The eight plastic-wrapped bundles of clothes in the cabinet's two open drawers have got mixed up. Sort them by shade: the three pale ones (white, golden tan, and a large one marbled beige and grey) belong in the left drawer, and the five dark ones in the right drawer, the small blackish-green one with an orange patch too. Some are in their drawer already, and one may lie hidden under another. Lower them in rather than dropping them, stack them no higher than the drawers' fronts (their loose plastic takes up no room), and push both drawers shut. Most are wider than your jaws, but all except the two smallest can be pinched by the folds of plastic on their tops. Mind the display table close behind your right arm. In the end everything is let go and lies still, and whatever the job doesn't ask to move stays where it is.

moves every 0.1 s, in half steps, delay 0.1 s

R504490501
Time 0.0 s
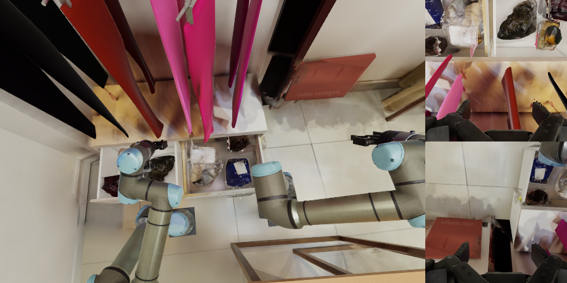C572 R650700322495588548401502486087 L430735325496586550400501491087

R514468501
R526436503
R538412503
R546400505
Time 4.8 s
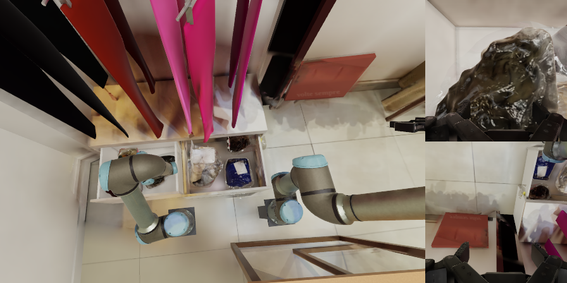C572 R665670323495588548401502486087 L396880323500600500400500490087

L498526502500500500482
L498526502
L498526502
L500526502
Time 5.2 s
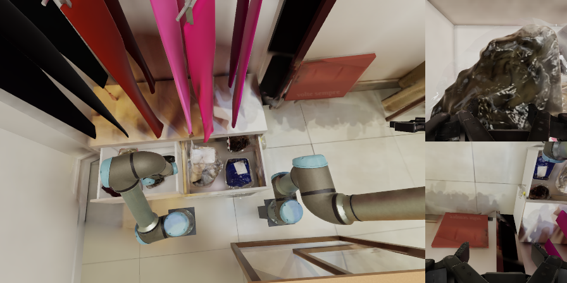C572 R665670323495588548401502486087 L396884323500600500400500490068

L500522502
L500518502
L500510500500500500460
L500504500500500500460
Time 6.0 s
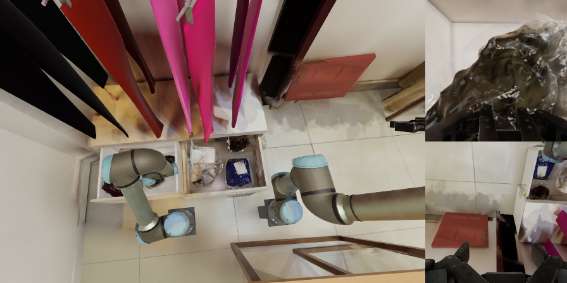C572 R665670323495588548401502486087 L396888323500600500400500490022

L500500500500500500482
L500500500500500500482
L500500500500500500483
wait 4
L500476500
L500450500
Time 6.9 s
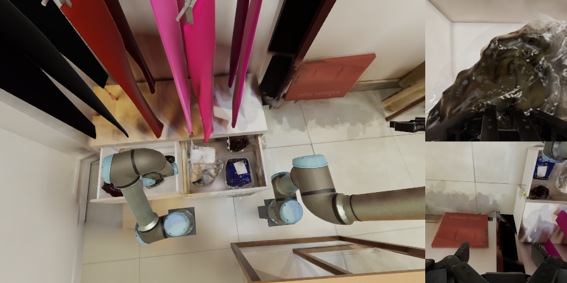C572 R665670323495588548401502486087 L396888323500600500400500490017

L498410500
L496388499
L493372497
L491370496
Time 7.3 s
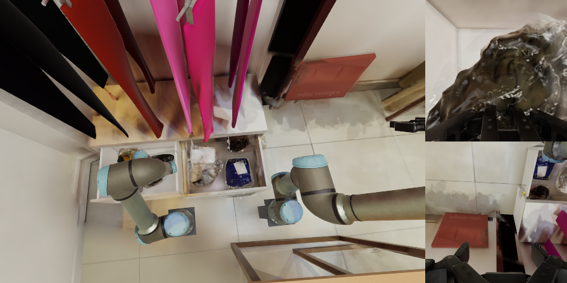C572 R665670323495588548401502486087 L396872323500600500400500490017

L489372492
L488370489
L487372481
L488372477
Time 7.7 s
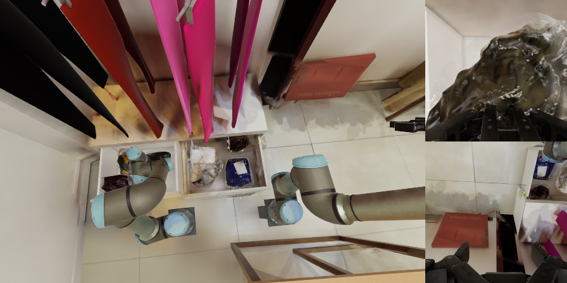C572 R665670323495588548401502486087 L394850321500600499400500490017

L504378466
L518380461
L547392456
L568402456
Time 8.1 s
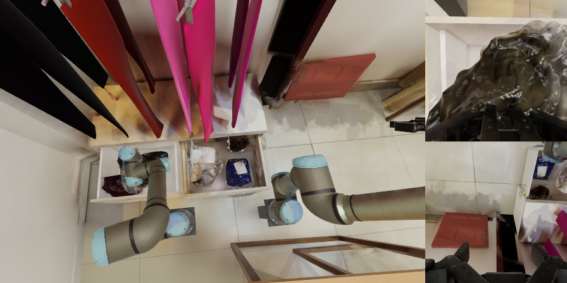C572 R665670323495588548401502486087 L395828314500600500400500490017

L589414462
L592418465
L599424470
L599424472
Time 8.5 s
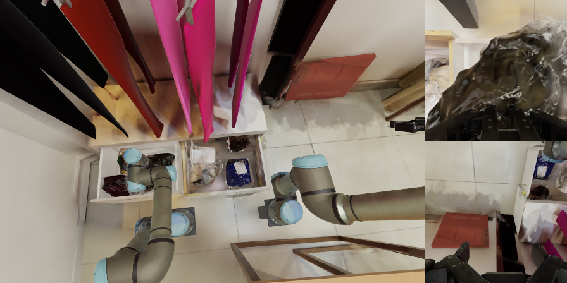C572 R665670323495588548401502486087 L410812307500600500400500490017

L603426475
L602424479
L605424484
L605424484
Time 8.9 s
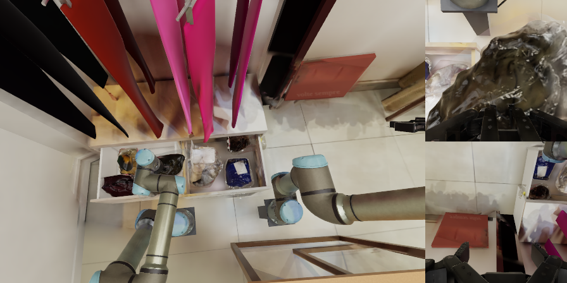C572 R665670323495588548401502486087 L429799302499600500400499490017

L567450491
L529476497
hold
hold
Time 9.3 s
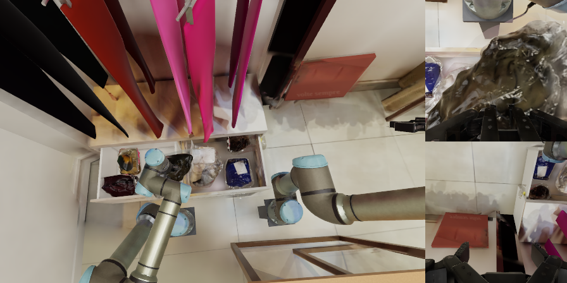C572 R665670323495588548401502486087 L440791301499600500400499490017

hold
L512500512
L545510541
L597524580
L654544607
L709564612
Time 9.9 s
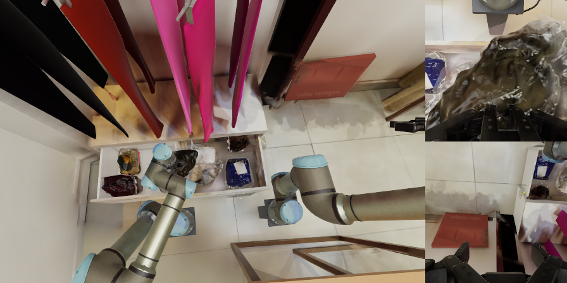C572 R665670323495588548401502486087 L450794310500600500400500490017

L755584594
L784604561
L686572526
L682580498
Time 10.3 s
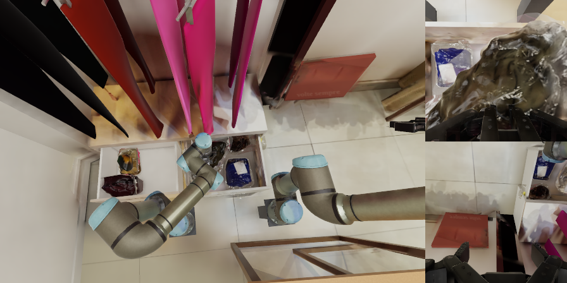C572 R665670323495588548401502486087 L495809325500600500400500490017

L690588476
L742618451
L680598441
L611564454
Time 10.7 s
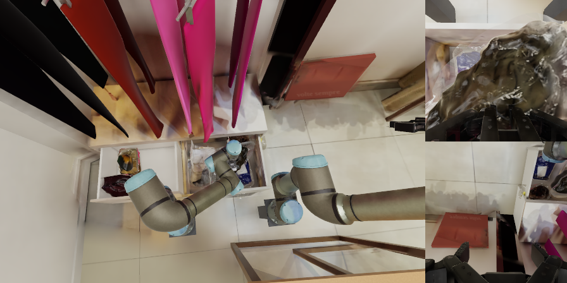C572 R665670323495588548401502486087 L530825321500600500400500490017

L549528479
L511506494
hold
hold
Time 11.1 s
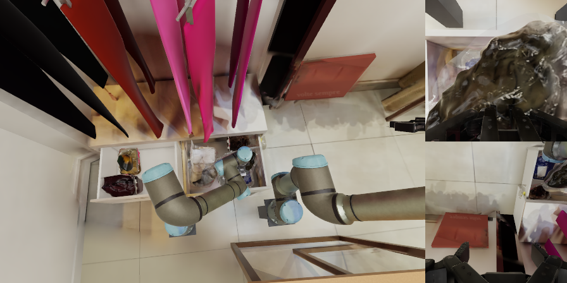C572 R665670323495588548401502486087 L540831317499600500400499490017

hold
L506518499
L524562501
L541616500
L544650494
L532648490
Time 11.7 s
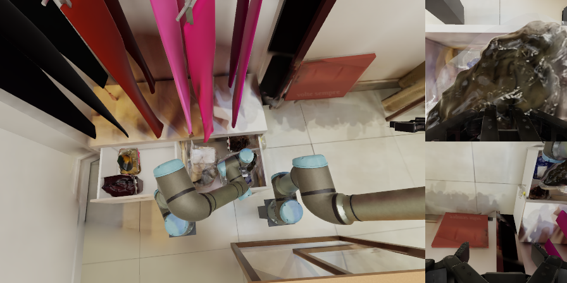C572 R665670323495588548401502486087 L545844317500600500400500490017

L518608489
L505554493
L501514496
hold
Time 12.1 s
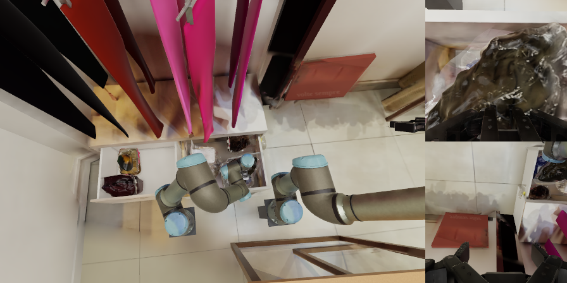C572 R665670323495588548401502486087 L548861315500600500400500490017

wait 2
L498506500
L498510500
L500512500
L500512500
L500508500500500500522
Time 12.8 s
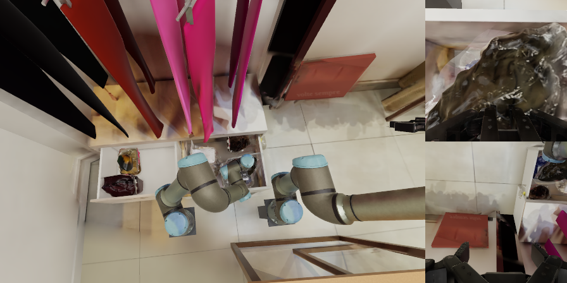C572 R665670323495588548401502486087 L548862315499600500400499490017

L500504500500500500522
L498502500500500500522
L498502500500500500513
hold
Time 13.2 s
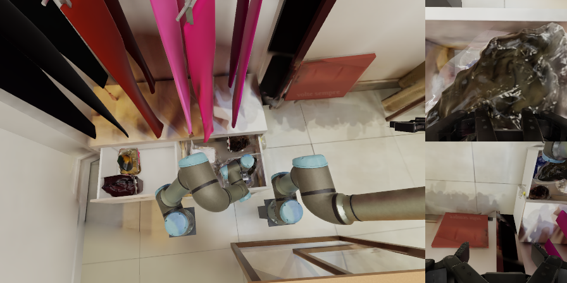C572 R665670323495588548401502486087 L548863315500600500400500490038

hold
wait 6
L500476500
L500454500
L481432513500500500509
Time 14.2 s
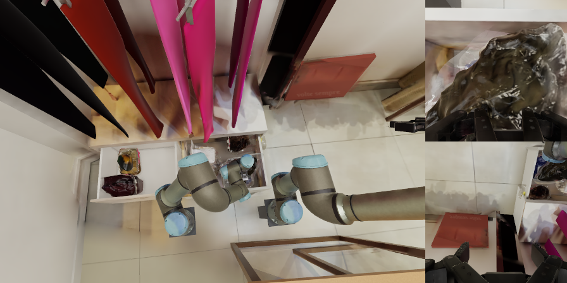C572 R665670323495588548401502486087 L548861315499600500400499490038

L463428525500500498509
L437426539500500498508
L425430540
L418432545
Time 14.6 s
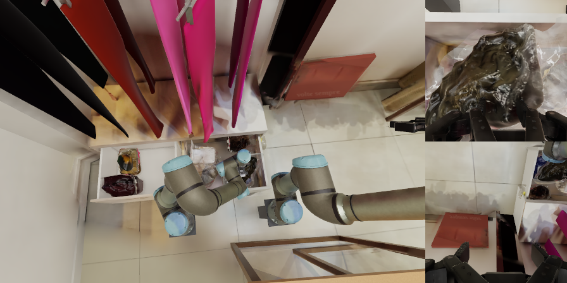C572 R665670323495588548401502486087 L540849320500600500400500490047

L416432545
L448456529
L477480512
hold
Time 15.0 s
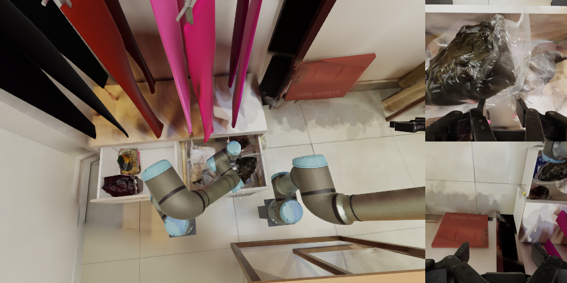C572 R665670323495588548401502486087 L528839326500600500400500490047

hold
L493510503
L469542512500502500500
L432586524500506500500
L395620527500508502500
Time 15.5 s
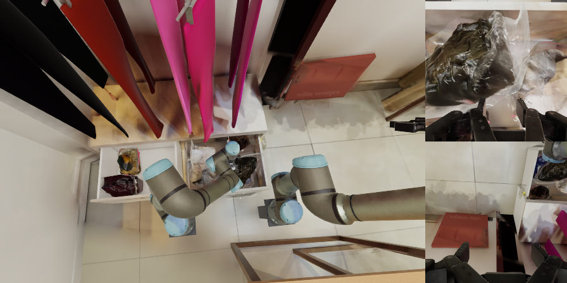C572 R665670323495588548401502486087 L525843328500600500400500491047

L366636519500510502500
L350636506500510500500
L345624490500510500500
L360602477498508500500
